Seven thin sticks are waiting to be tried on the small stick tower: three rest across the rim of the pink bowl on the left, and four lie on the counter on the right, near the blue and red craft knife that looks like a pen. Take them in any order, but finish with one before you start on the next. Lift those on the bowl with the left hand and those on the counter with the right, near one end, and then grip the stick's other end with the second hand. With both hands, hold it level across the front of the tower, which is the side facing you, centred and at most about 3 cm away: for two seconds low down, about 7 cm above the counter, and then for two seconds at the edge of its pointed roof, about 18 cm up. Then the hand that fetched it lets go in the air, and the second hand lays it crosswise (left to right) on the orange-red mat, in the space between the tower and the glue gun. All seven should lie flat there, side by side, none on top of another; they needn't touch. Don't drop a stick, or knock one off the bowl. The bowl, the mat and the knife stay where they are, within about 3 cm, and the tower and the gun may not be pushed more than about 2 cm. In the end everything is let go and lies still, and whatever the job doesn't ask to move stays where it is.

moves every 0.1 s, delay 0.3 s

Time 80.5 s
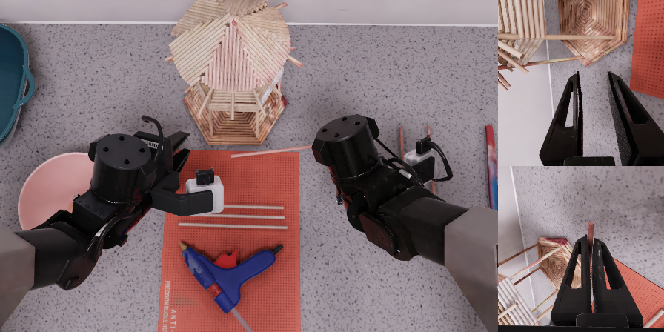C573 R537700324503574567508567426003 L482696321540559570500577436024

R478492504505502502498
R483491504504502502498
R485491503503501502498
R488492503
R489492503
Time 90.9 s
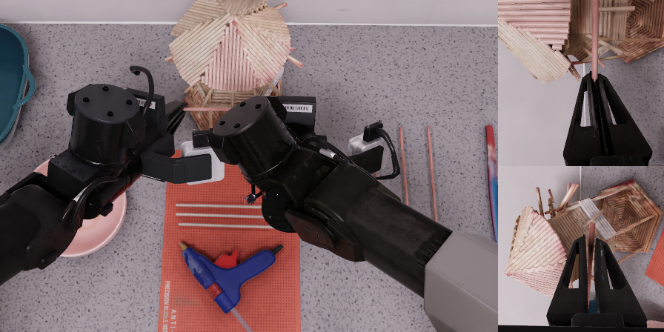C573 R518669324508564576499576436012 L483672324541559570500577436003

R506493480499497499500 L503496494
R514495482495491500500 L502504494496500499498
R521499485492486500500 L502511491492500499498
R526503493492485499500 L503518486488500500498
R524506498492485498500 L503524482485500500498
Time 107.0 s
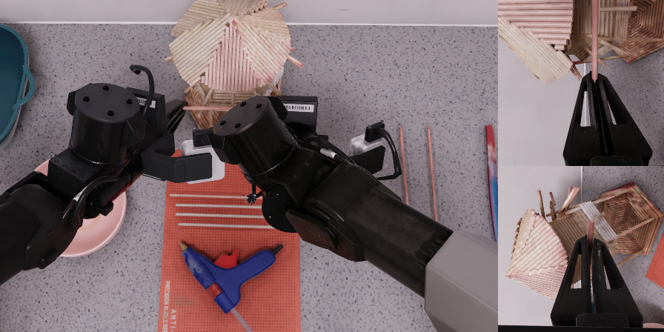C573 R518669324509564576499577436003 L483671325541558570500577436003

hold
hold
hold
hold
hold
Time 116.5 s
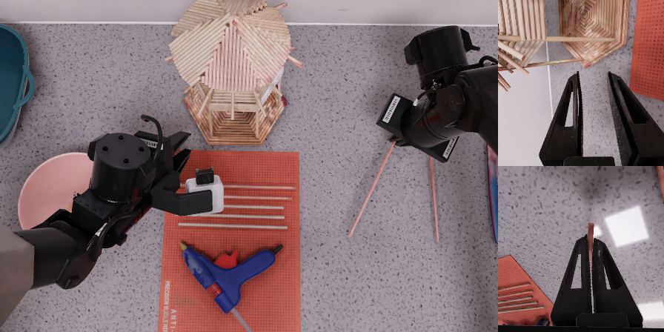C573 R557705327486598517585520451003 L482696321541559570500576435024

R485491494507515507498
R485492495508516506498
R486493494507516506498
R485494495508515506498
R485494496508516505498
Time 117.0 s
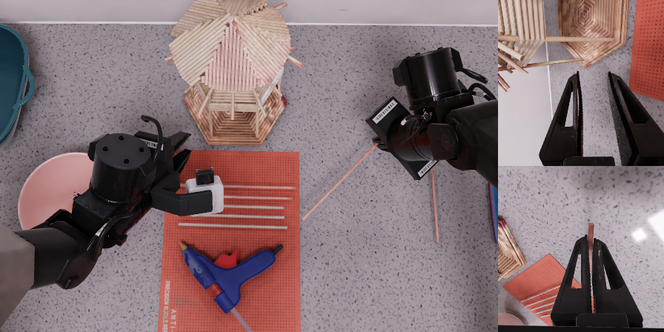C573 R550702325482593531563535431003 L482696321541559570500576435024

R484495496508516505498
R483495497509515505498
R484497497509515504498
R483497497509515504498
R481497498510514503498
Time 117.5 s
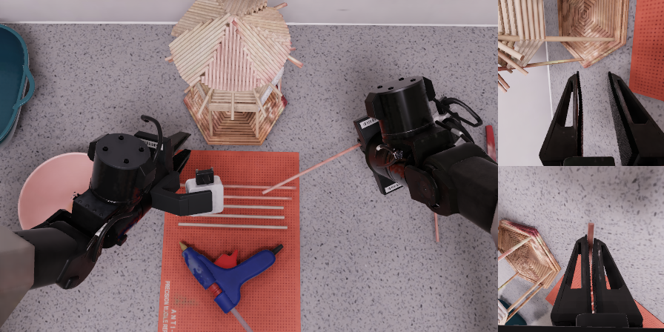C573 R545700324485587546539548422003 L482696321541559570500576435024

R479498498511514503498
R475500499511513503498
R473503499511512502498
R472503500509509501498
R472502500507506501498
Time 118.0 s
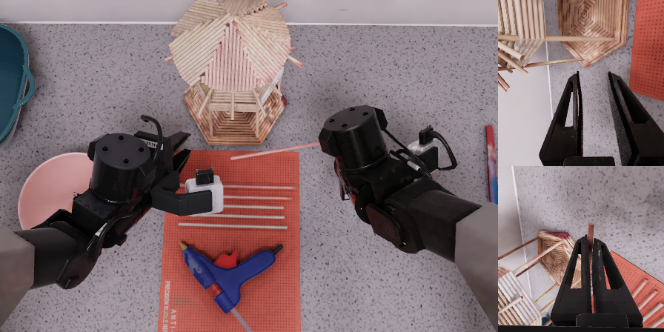C573 R537698325498575566511565425003 L482696321541559570500576435024

R476499502506503501498
R479499502504501501498
R483499502503501501498
R485498502
R487498501
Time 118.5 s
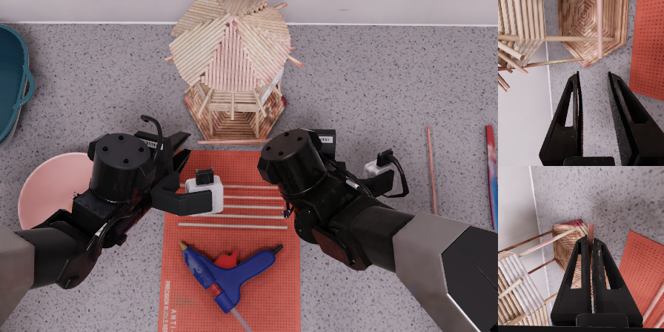C573 R527699325507566574501575433003 L482696321541559570500576435024

R489498501
R493498501
R493499501501501501498
R492499501
R490499500
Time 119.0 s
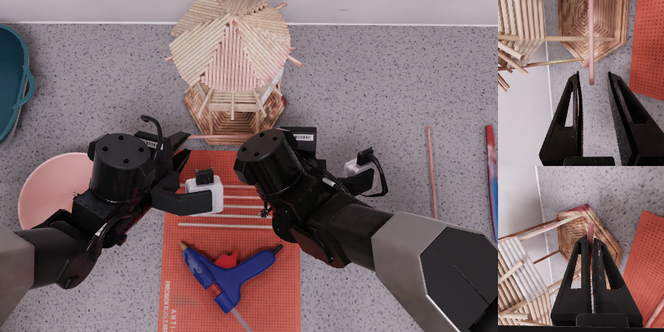C573 R521698326507565576500576435003 L482696321541559570500576435024

R491498501
R494498500
R496498500
R498499500
R498499500
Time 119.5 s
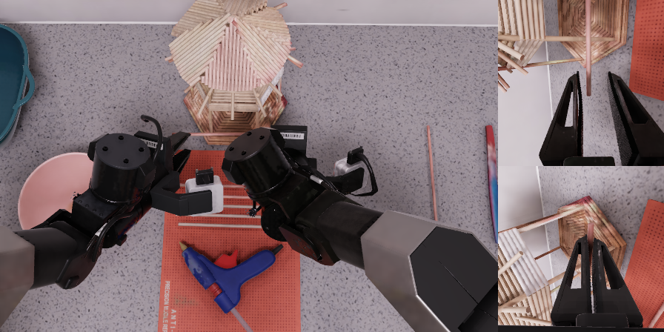C573 R518698327508564576500576436003 L482696321541559570500576435024

hold
R499498500
R499498500
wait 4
L500501504
L500503508
L500505510
L501505508
L501503505
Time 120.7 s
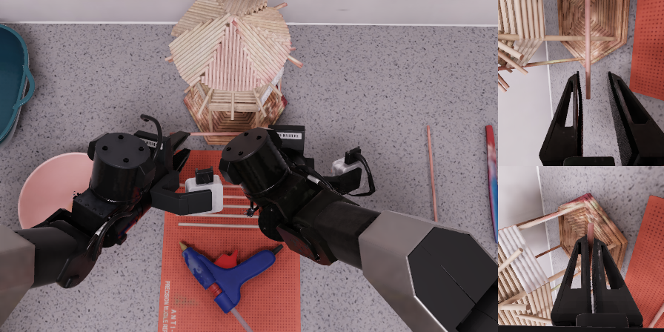C573 R518698327508564576499576436003 L482696322541559570500576436024

L501503505
L501503506
L501504506
L502504506
L502502505501500500476
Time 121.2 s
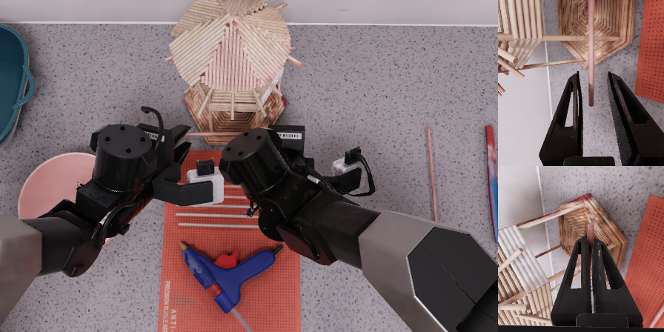C573 R518698327508564576499576436003 L482698325541559570500576435024

L501500503501500500476
L501499501500500500489
hold
hold
hold
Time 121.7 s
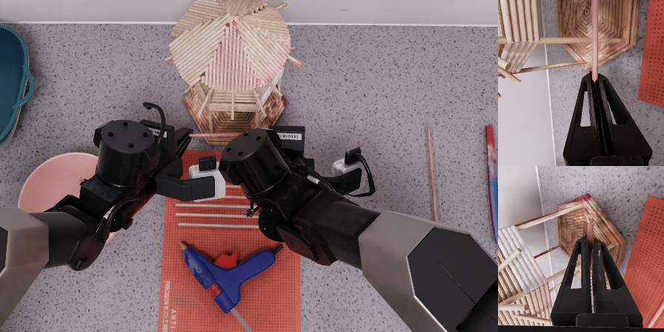C573 R518698326508565576500576435003 L482700327541559570500577436003

hold
hold
hold
hold
hold
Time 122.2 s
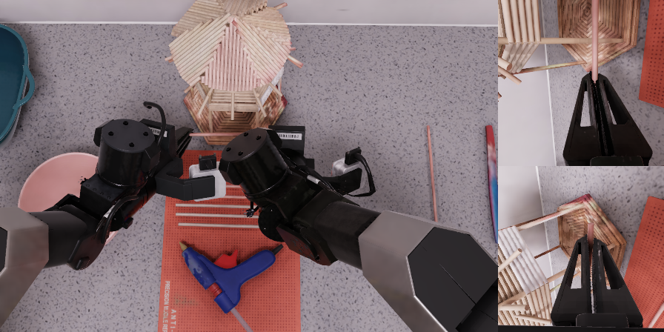C573 R518698326508564576499576435003 L482700327541559570500576436004

hold
hold
hold
hold
hold
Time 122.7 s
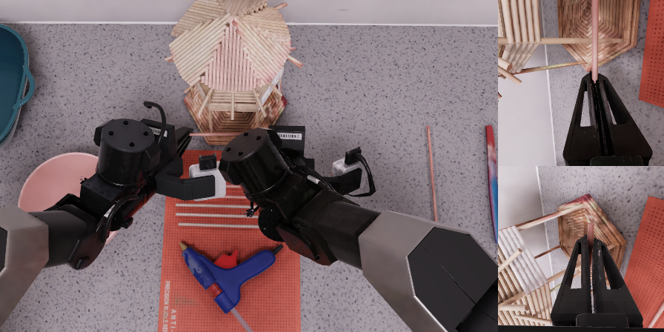C573 R518698327508564576499576435003 L483700327541559570500576436004

hold
hold
hold
hold
hold
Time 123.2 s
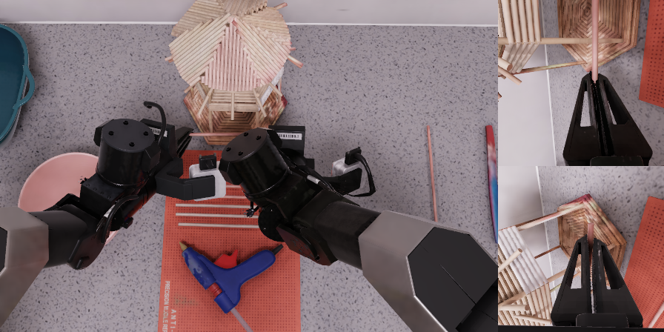C573 R518698327508564576499576435003 L483700327541559570500576436004

hold
hold
hold
hold
hold
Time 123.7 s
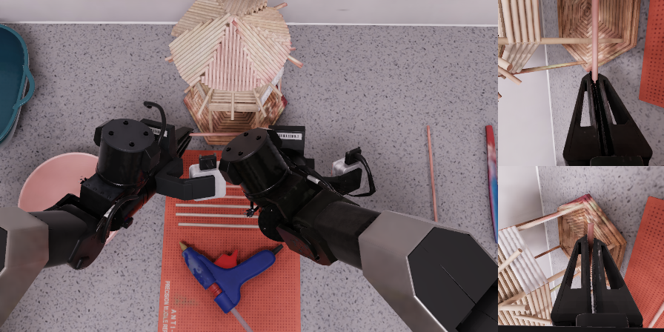C573 R518698327508564576499576435003 L483700327541559570500576436004

R500496493 L500496494
R500492487 L500491487
R499478481 L500479480
R500467478 L501469478
R500455485 L501456485
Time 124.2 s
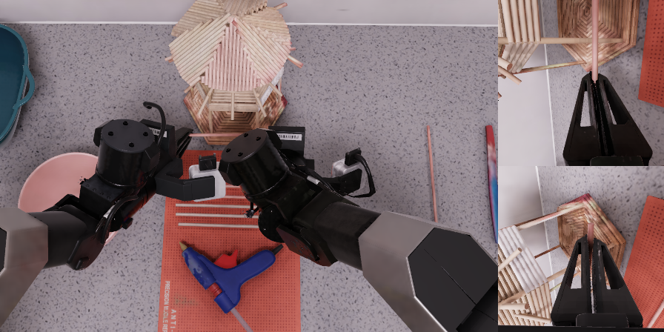C573 R518698326508564576499576435003 L482699326541559570500576435004

R500448493 L501450492
R499449505 L500450504
R499454511 L500455511
R499468514 L500468514
R498478514 L500479514
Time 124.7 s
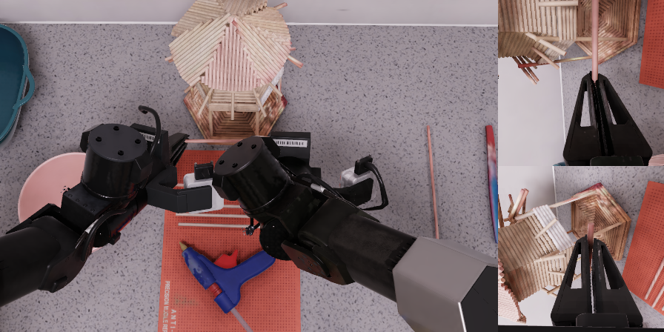C573 R518682319508565575500576435003 L482683320541560569500576435004

R498491508 L499491508
R498498504 L499499504
L499502501
L499502501
L500502500
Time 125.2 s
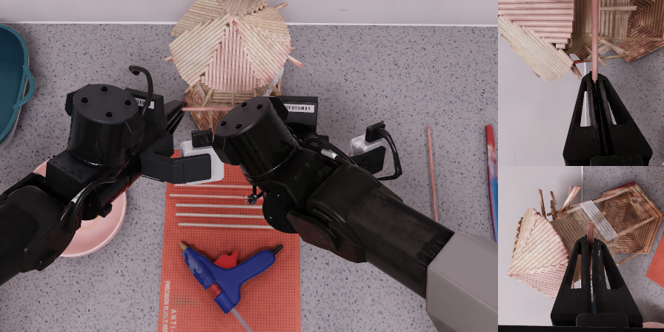C573 R518669324508564577499577436003 L483670324541558570500577436004

L500502500
L500502500
hold
hold
hold
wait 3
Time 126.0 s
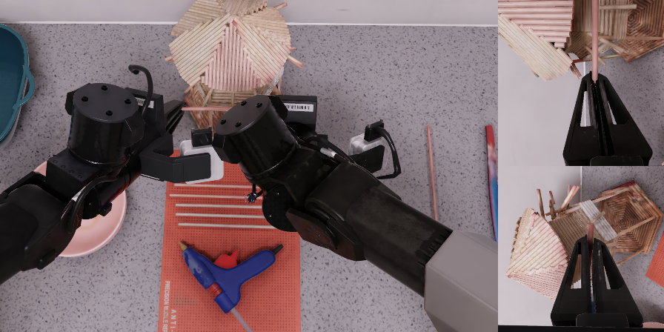C573 R518669324508564576499577436003 L482670324541559570500577436004

hold
hold
hold
hold
hold
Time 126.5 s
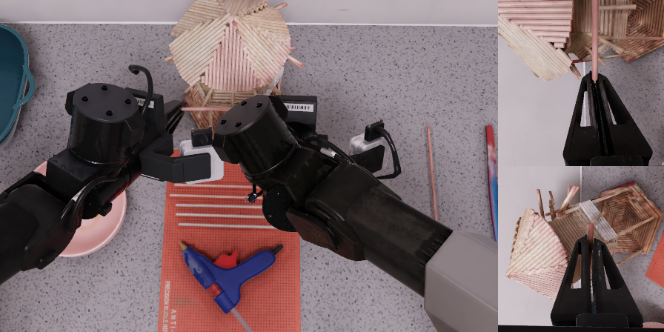C573 R518669324508564576499577436003 L482671324541559570500577436004

hold
hold
hold
hold
hold
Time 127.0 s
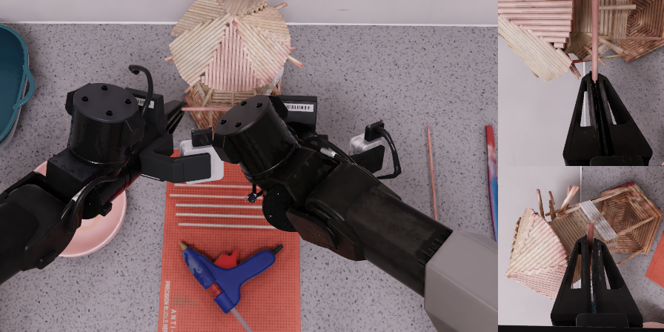C573 R518669324508564576499577436003 L482671324541559570500577436004

hold
hold
hold
hold
hold
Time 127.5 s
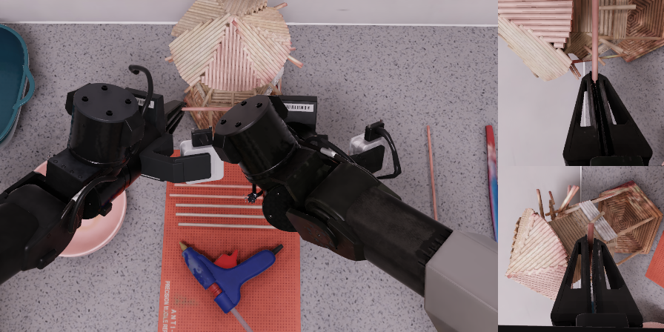C573 R518669324508564576499577436003 L482671324541559570500577436004

R500500497500500500518 L500500498
R500500495500500500518 L500500495
R501501490500500500513 L500500490
R502501486 L500499487
R505496482500499499500 L501497490
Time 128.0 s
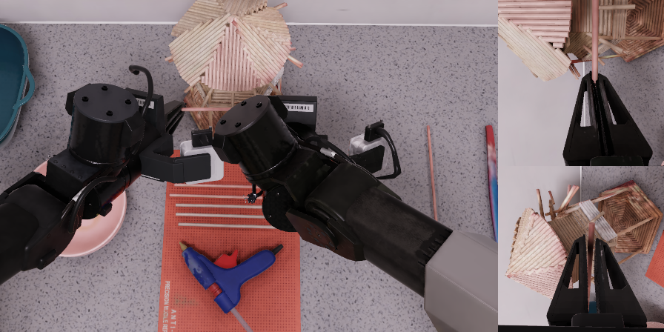C573 R518670324508564576499576436012 L482671324540559570500576435004

R507492481499497499500 L500499495500500499498
R519494484496492499500 L500507496496500500498
R528498486493487499500 L500514494493500500498
R536503493492486499500 L499523492489499501498
R535505498492486498500 L499530491485499501498
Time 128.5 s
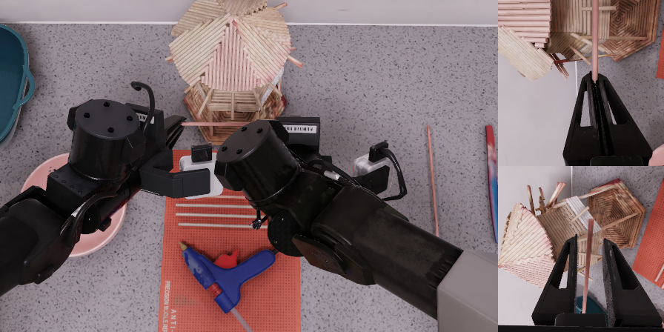C573 R518670316505566575503575433019 L482673320541560568500575434004

R534509502491486497500 L500533492483500501498
R532512504491486497500 L499533494484499502498
R531514506491486496500 L498533498484499502498
R530515506491486495500 L498533499483499502498
R530517507491486494500 L497533503484499502498
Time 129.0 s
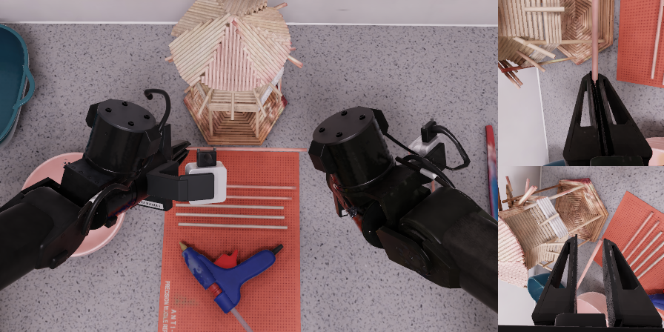C573 R530673314486577562525563427019 L483685316540574553499559419004

R529516508492486494500 L498533505484499502498
R528518509492486493500 L498532505487499502498
R527519509492486493500 L498530505490499501498
R526519510492485492500 L498526503493499501498
R526520510492485492500 L497523503495499501498
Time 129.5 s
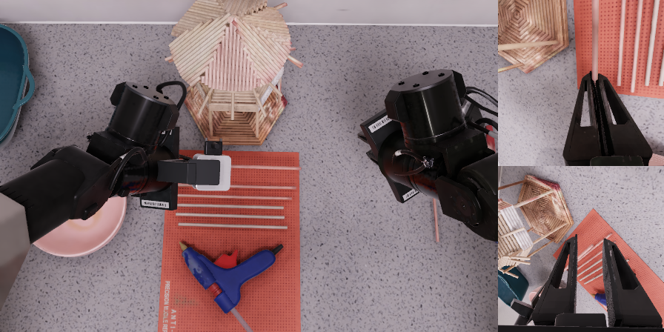C573 R541679316477585547548552429019 L483700315537587532497536407004

R526520511493486492500 L498516501497500501498
R526520511493486492500 L498511501
R525520511493485491500 L499506502
R524520512494485491500 L499503502
R524521512495485491500 L499502501500499500514
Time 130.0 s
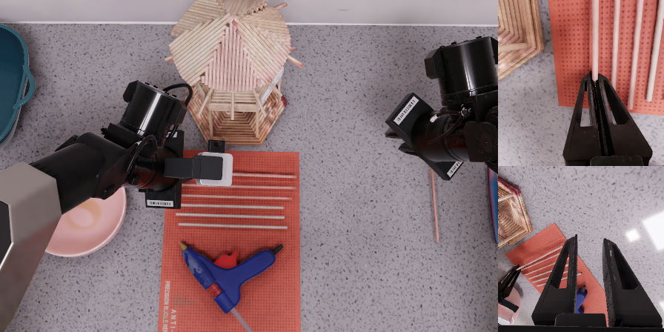C573 R553686320478593530573536442019 L483713315535591522497524403004

R524521512495484491500 L498500502500499500507
R522520511495485491500 L499498502
R520519510496487491500 L498496501
R517518508497489493500 L499492501
R514516507498490494500 L499489501
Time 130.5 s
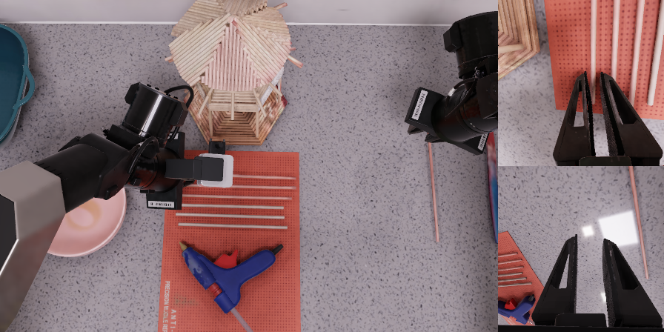C573 R564695326485598516592519467019 L483714316535591521497524403011

R512513505498492494500 L499487502
R510511504499493495500 L499485502
R508510503499493496500 L500487501501500499507
R508509503499495496500 L500488501501500499507
R506507502499497497500 L500491501
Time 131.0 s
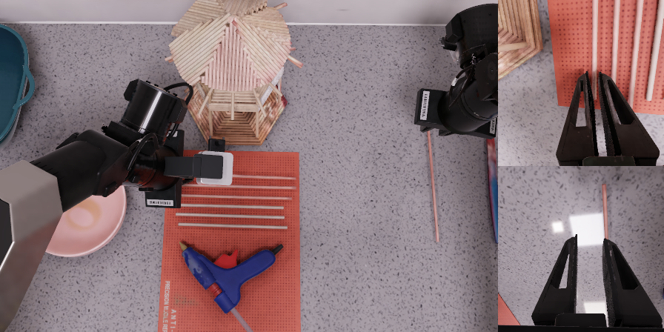C573 R570701329493599511598508484019 L482712315535591521496523403010

R505507501499497497500 L499491500
R505507501499495497500 L499490500
R504508501500495497500 L500491500
R504509501500496497500 L500493501
R503506500499497498500 L500496501
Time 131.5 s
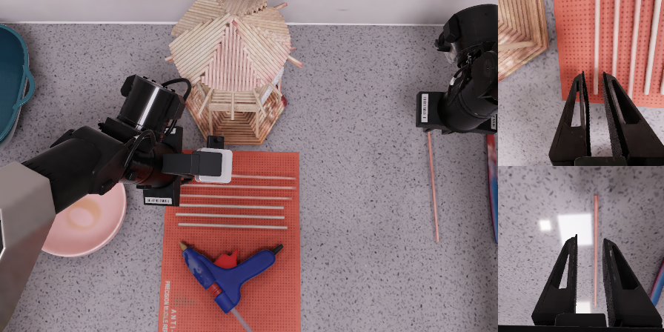C573 R572705331497599510600504493019 L482709315535591521496523403016

R502504499 L500496501
R502503499 L500496501
R502501499 L499497500
R502501499 L499497501
R502501499 L500498501
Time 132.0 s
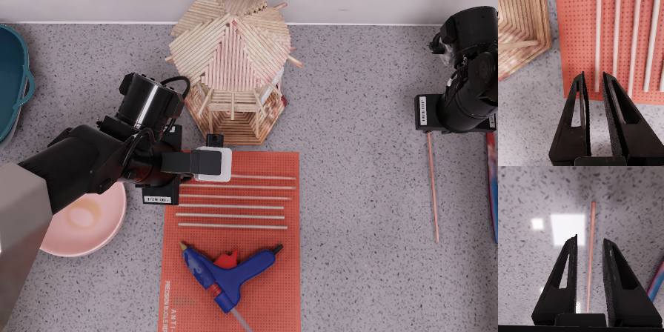C573 R572707331498600510600502497019 L482708315536591521497524403016

R502501499
hold
hold
hold
hold
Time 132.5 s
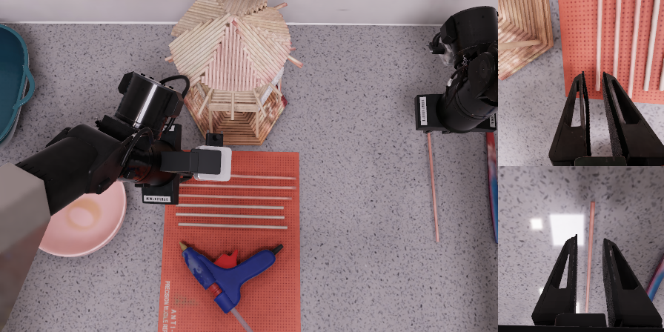C573 R573707331499600510600501498019 L482707316536591521497524403016

hold
R501506500 L500497500503500500508
R502511501 L500493500506500500508
R502518501 L500488501511500499505
R502523501 L501486501514500498500
R501521499 L501486500515500498500
R500516499 L500487501515501499500
R500510500 L500489501515501499500
R500506500 L501490502515501499500
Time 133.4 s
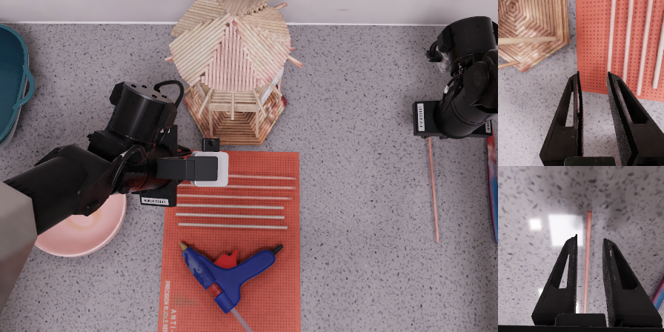C573 R574714331499600509600501498019 L482703317537586535499538408024

R499504500500501500481 L501492502515501499500
R499502500500501500481 L501493503515501499500
R499502500500500500492 L500496503514501500500
R499502499 L500497504514501500500
R499499499 L500499503512501499500
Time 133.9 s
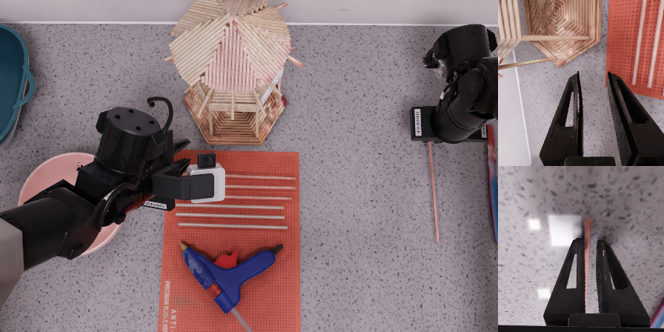C573 R574717331500600509600501498006 L482698319539573556500561421024

R499495499 L500500503509501500500
R498487499500504501498 L500502501505501501500
R497479499500506502498 L501503499
R493475498501511505498 L501503499
R489473497503516507498 L501502499
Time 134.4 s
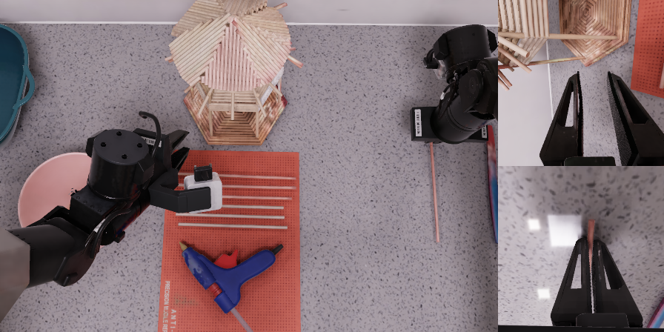C573 R574717331500600508600500496003 L482695322541559569500576435024

R487477496503517507498 L501502499
R486481494503516507498 L501502499
R484485494504516508498 L501502499
R483486494504516508498
R482487494505516508498
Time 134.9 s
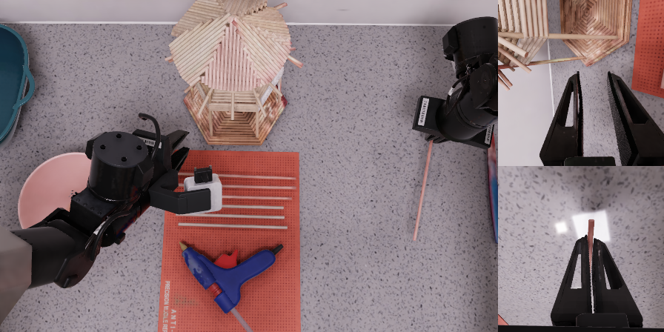C573 R571708329494599510596509472003 L482695322541559570500577436024

R481488495506516508498
R481490494506516508498
R481490494506515508498
R480491494506515507498
R480491495507516507498
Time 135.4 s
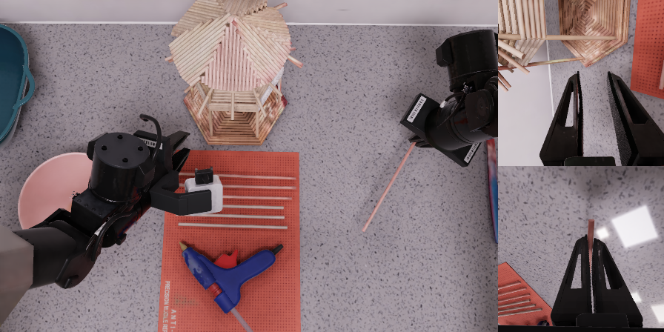C573 R564704326485597520580523445003 L482696322541559570500577436024

R480492495508515506498
R480492495508515506498
R479493496508515506498
R479493497509515505498
R478495497509515505498
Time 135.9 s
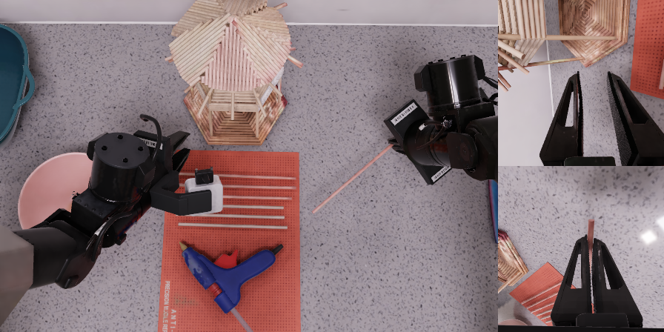C573 R556702325482592535557538427003 L482696322541559570500577436024

R477495496509515505498
R477496497509515504498
R476496498510514504498
R473497499511514503498
R472499499510514503498
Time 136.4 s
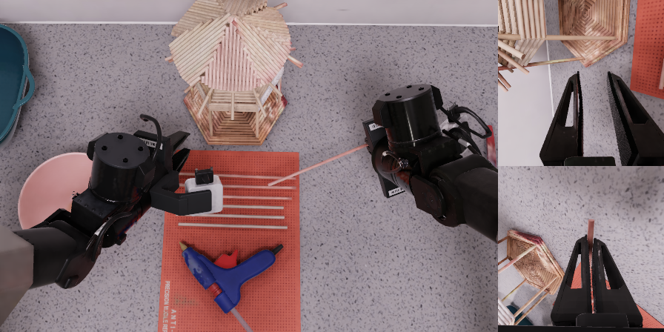C573 R547700324489585552530553421003 L482696321541559570500577436024

R469501499510512503498
R468502500511512502498
R468501501510508501498
R469501502507505501498
R475500503505503501498
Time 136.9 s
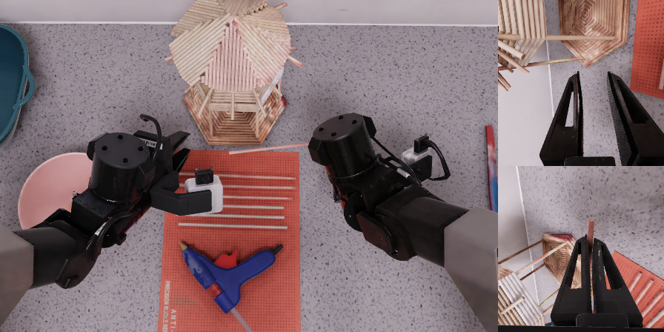C573 R536699324502573568507568427003 L482696321541559570500577436024

R479499503504501501498
R483499502
R485498502502501501498
R487497502
R488498501
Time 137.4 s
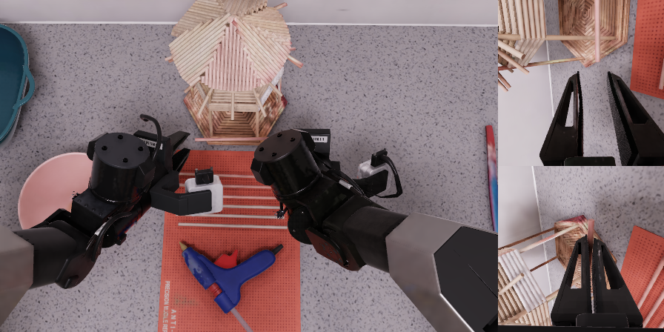C573 R525699325507565575501575434003 L482696321541559570500577436024

R492498501
R493498501
R492498501
R490498502
R490498501
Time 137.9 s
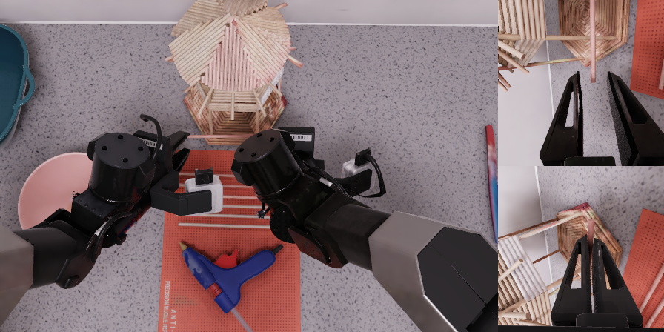C573 R521699326508565576500576435003 L482696321541559570500577436024

R494498501
R496498500
R498498501
R498498500
R498498500
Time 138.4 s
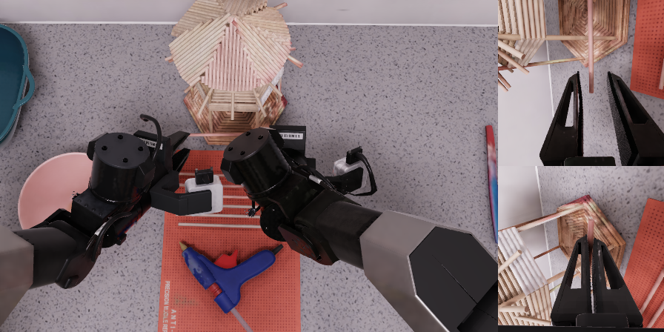C573 R518699327508565576500576435003 L482696321541559570500577436024

R498498500
R498498500
hold
hold
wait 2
L500502504
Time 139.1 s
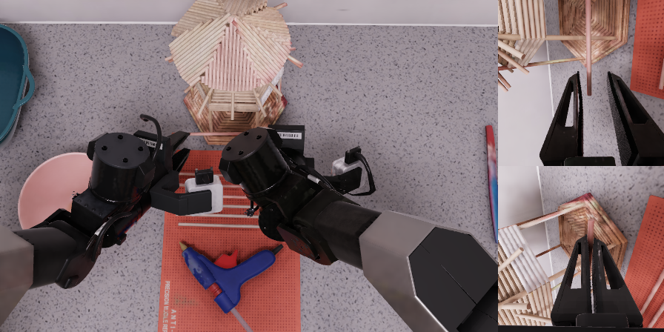C573 R518698327508564576500576435003 L482696321541559570500577436024

L501504507
L501505509
L500504509
L499502506
L498503506
L499503507
L499504508
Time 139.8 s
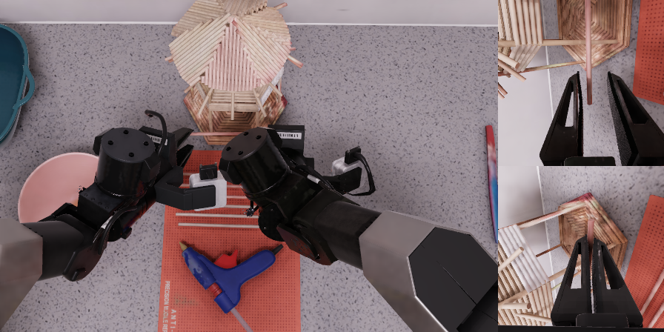C573 R518698327508564576500576435003 L483698324541559570499577436024

L499504508
L498502505500499499476
L498500503500499499476
L498499502500500500489
L498500502
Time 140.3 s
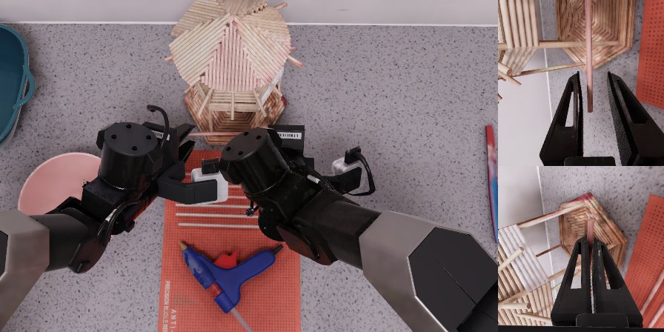C573 R518698327508564576500576435003 L483700326541559570499576436018

L498500502
L498500501
hold
hold
hold
